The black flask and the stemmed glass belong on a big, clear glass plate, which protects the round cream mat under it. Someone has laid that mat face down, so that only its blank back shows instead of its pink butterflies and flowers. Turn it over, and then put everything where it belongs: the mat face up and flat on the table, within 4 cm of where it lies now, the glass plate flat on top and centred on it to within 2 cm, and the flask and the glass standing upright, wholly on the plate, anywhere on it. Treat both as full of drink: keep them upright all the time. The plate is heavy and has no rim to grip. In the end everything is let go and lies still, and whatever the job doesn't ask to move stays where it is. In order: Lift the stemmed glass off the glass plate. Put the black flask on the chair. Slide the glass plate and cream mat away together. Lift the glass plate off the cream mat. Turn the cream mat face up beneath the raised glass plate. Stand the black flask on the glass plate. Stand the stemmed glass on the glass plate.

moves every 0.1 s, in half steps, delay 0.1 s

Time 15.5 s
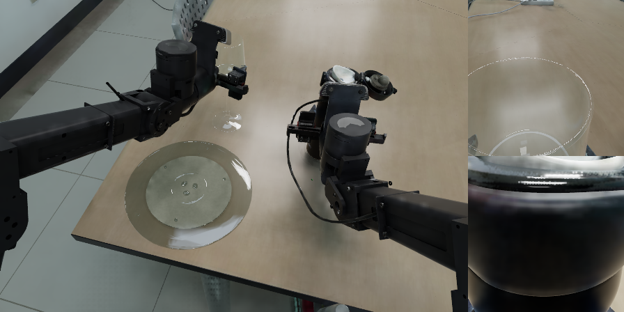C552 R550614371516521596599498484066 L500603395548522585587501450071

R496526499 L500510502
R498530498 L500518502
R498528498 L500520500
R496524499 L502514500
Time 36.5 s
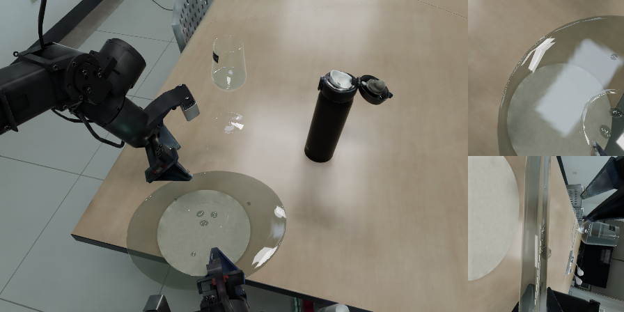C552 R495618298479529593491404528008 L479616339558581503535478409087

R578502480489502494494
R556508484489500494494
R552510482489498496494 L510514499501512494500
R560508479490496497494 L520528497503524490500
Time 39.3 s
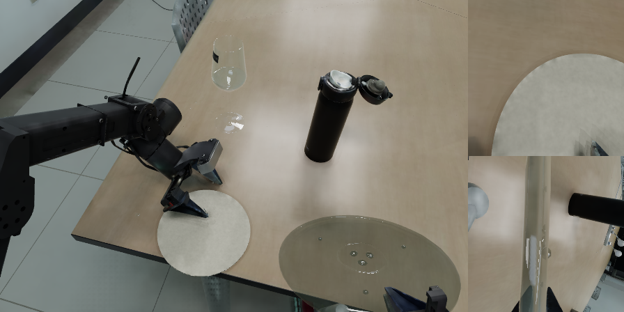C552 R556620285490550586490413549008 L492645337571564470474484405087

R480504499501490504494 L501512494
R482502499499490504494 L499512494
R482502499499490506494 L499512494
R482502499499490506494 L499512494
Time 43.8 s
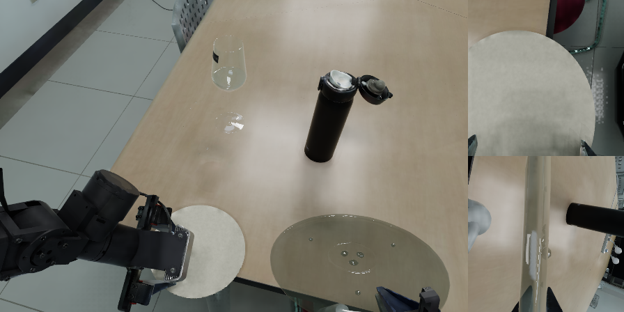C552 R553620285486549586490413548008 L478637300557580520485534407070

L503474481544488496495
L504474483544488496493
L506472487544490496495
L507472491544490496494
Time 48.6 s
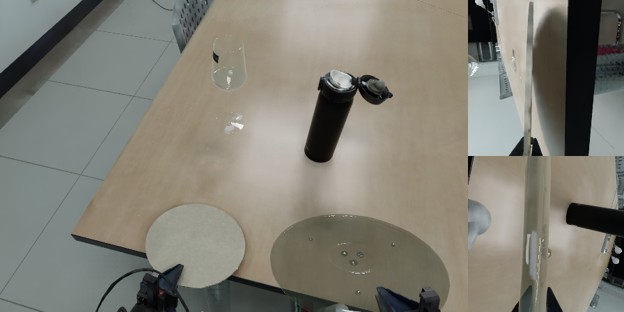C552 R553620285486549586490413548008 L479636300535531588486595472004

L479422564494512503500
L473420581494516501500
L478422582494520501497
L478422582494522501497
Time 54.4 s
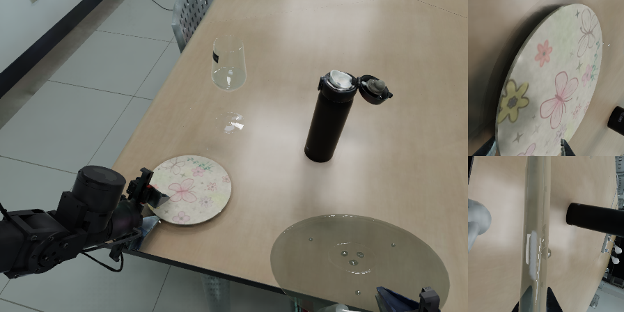C552 R553620285486549586490413548008 L467639329541570558541429557045

L469462456495500505500
L472446458491500505500
L472434462491500505500
L472436460491500507500
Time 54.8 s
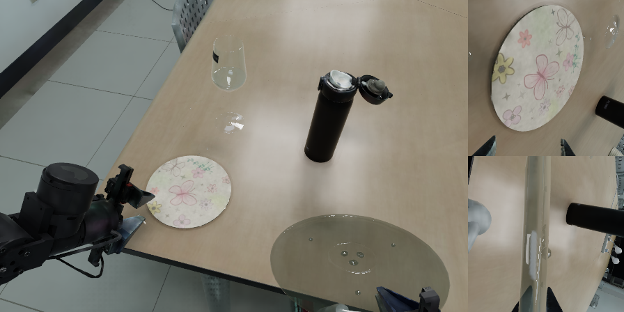C552 R553620285486549586490413548008 L463627323542569559540427556045

L474444459489500508500
L474452463489500508500
L480482475489500508500
L487510484491500505500
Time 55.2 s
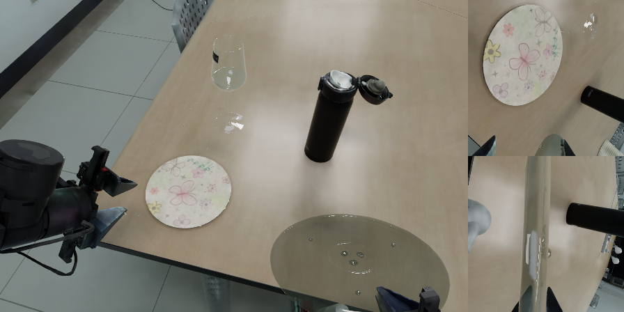C552 R553620285486549586490413548008 L460612319542569559540428556045

L492522487491500505500
L494518489493500505500
L494518489493500505500
L493518491495500505500
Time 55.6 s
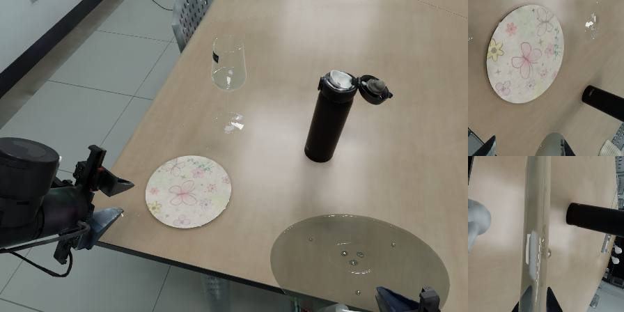C552 R553620285486549586490413548008 L459612318541571558541429558045

L495514495
L497508496
L498504498
L498504498
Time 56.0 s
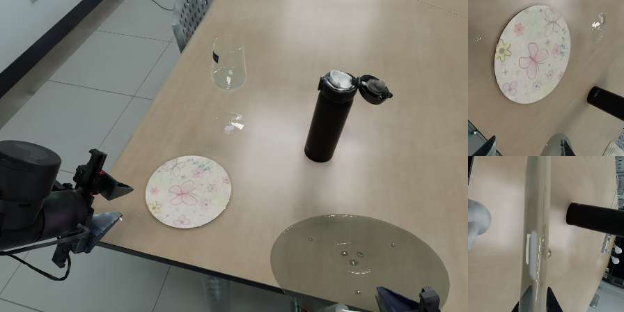C552 R553620285486549586490413548008 L459613317540572557542430559045

hold
hold
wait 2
R500476500 L492498501509508509500
R500452500 L484496500519516517500
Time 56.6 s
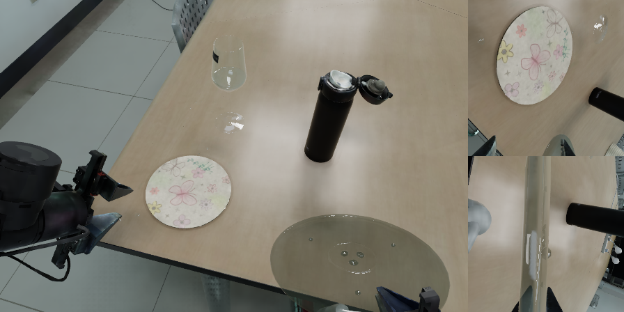C552 R553620284486550586490413549008 L458614317540572557544431557045

R500428502 L482496503523520521507
R499410504506498501494 L484494504525520521507
R497426507508498501494 L488494504520516515500
R478438515506498501494 L488492504520518515505
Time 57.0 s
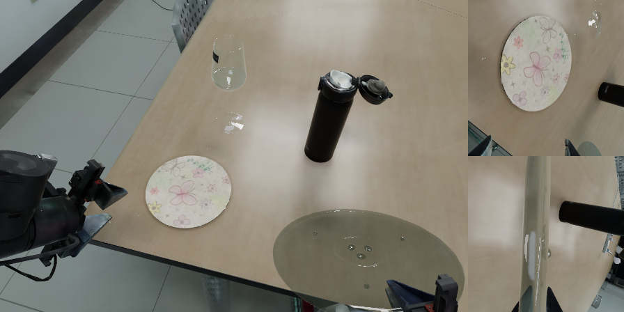C552 R553608285486550585490413549008 L455614316538569561558430542051

R463442524 L484494504523520519505
R471454520 L490494503518516514500
R468466529508502503494 L492494503518516514500
R455478541508504501494 L490492503523520517500
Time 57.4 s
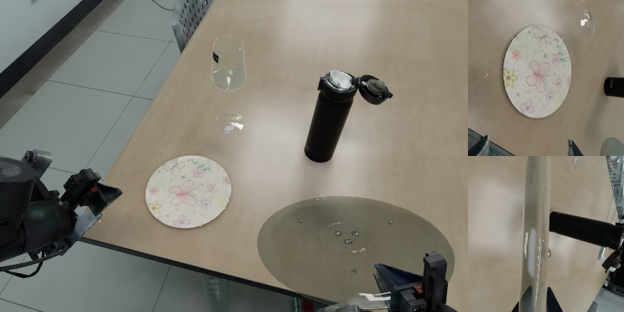C552 R547603287483552583488415551008 L452613317538566565567432530055

R465476537510504503494 L492494503518516514500
R461470538513504506494 L492492503518516515507
R452468547515506506494 L490494501521520517507
R466470541513508504494 L494494501518516514500
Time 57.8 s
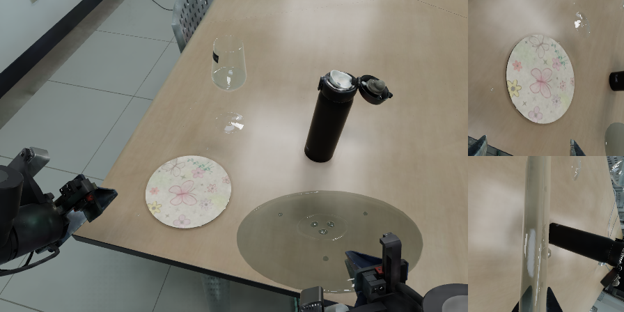C552 R538605292483554583486416552008 L450613317537563569576437516059

R461470540513506504494 L494494501518518514505
R454470547513506504494 L490492503523520517505
R467472539513508504494 L494492503518518514500
R463470540513506506494 L494492503518518514500
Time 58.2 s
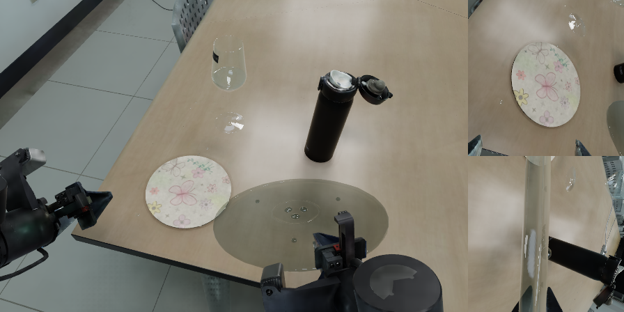C552 R529606299482553583485415551008 L447613317538559572583444502065

R457470549513508504494 L490492501523522517500
R468472541513508504494 L494492501518518514500
R463470540513506506494 L496492501520518513507
R456472547511508504494 L492492501523520517507
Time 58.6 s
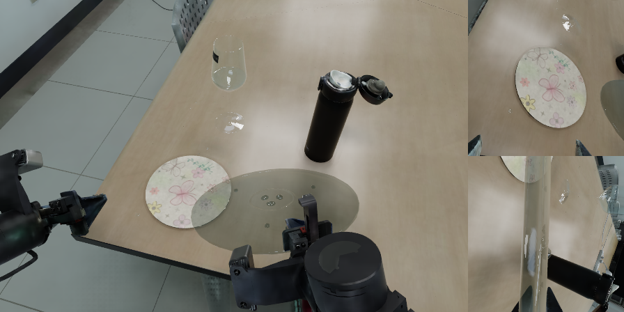C552 R519606305481552583484415550008 L444612317540554574588454486068

R465472539511508504494 L494492501518518514500
R463472538511508506494 L496490501518520514505
R456472547511508504494 L492492501523522517505
R467472539513508504494 L496492501518518514500
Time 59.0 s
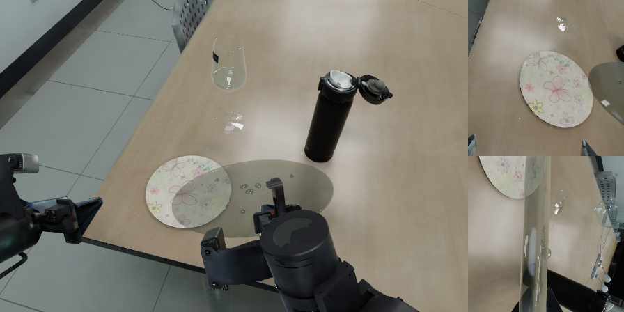C552 R511607311481552583484415550008 L442612317542551575589463474074

R465472537513508504494 L496490501520518515500
R458472547511508504494 L492490501523522517500
R467472539511508504494 L494492501518518514500
R465472537511508504494 L496490499520520513507
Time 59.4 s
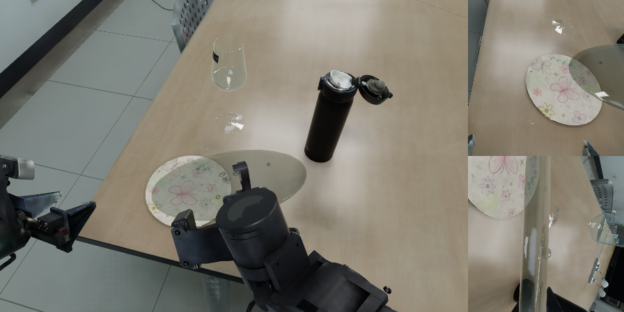C552 R501607317480552583484414549008 L439612317545546576589477461076

R456472545511508504494 L494490499525522517507
R467474537511508504494 L496492501520518513505
R467474537511508504494 L498490500520520515505
R460472544511508504494 L494490499523522517500
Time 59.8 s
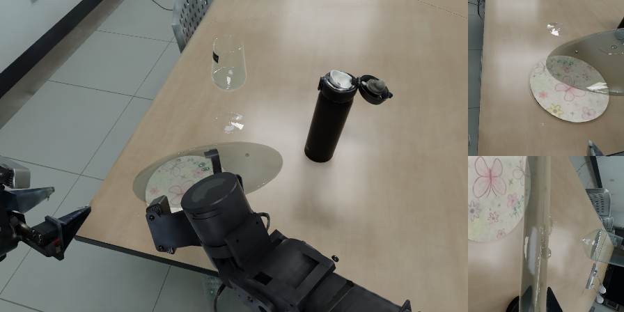C552 R493608323480551583484414549008 L437611317548543577587489452083

R469472537511508504494 L496492499518518514500
R472476532510508503494 L504492499511512506500
R474478532510510503494 L506492499506508501500
R476480532510510503494 L506494499504506499500
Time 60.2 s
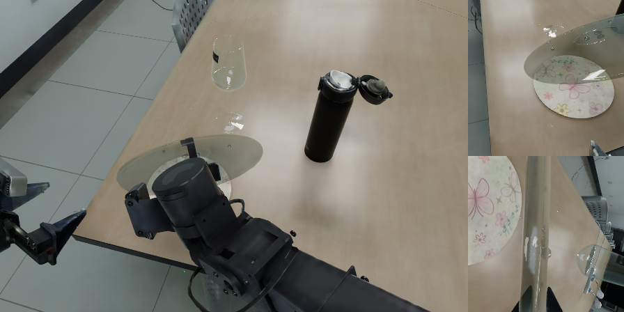C552 R485609328479551584484414548008 L436611317551540576584499445086

R484478527508510503494 L506494499
R497480521511510504494 L506494499
R506484513511510504494 L504496499
R510488511510510503494
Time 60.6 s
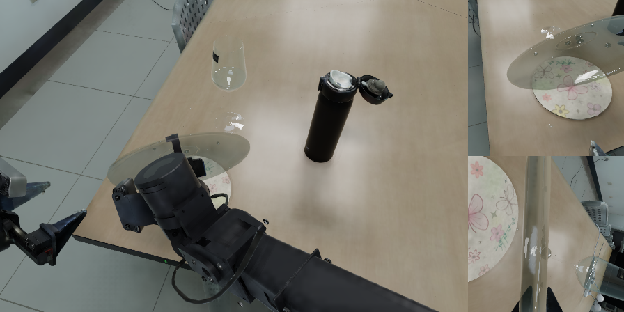C552 R480611331479550584484414548008 L436610317552539576583499444086

R512490510508510503494
R511492508508510503494
R511490508508510503494
R512488510508508503494
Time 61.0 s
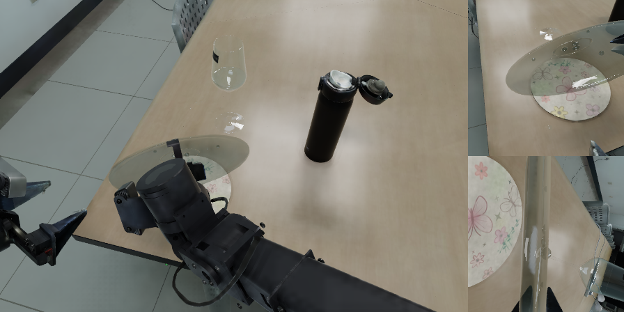C552 R480614331479550584484414548008 L437610317553539576582500443086

R512484510508508503494
R509478509510508503494
R509474509510508503494
R511474508508508503494
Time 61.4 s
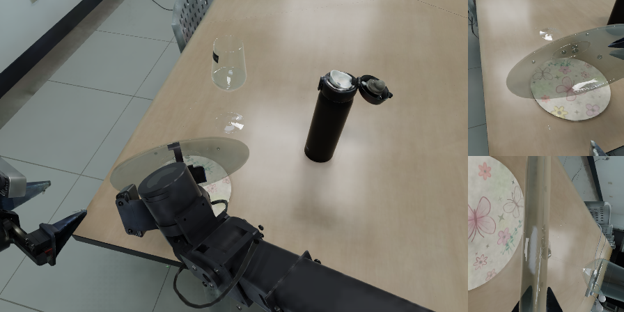C552 R480615331479550584484413548008 L437610317553539576582500443086

R511476508508508501494
R511476508508508501494
R511478506508508501494
R507480505506506501494
